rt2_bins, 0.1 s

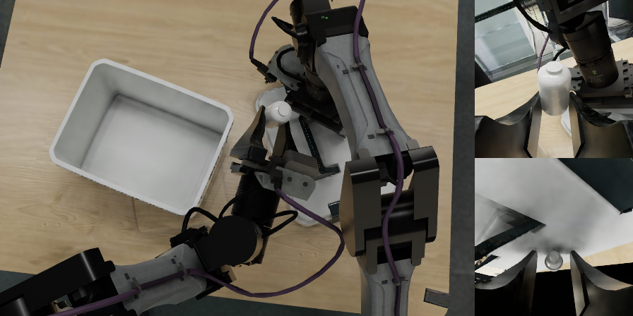R 393 -156 40, -9 -17 -98, 91 -42 -1, 38. L 337 -34 187, 98 -17 13, -12 -95 -29, 30. Camera 99 -13 949, 23 3 -97, 12 -99 0

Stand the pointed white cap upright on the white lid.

0 128 128 128 128 128 128 255 128 128 128 128 128 128 255
